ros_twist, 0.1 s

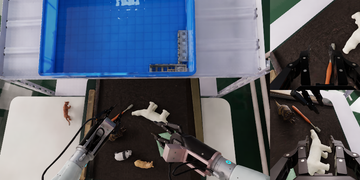R 458 0 210, 39 73 -56, 90 -17 39, 40. L 533 169 132, 76 -32 -56, -55 -79 -29, 36. Camera 446 8 895, 23 11 -97, 7 -99 -10

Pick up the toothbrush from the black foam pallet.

right_twist: {linear: {x: 0.000, y: 0.000, z: 0.000}, angular: {x: 0.00, y: 0.00, z: 0.00}}
right_gripper: {position: 0.040}
left_twist: {linear: {x: -0.031, y: -0.009, z: -0.040}, angular: {x: 0.10, y: 0.33, z: -0.08}}
left_gripper: {position: 0.034}
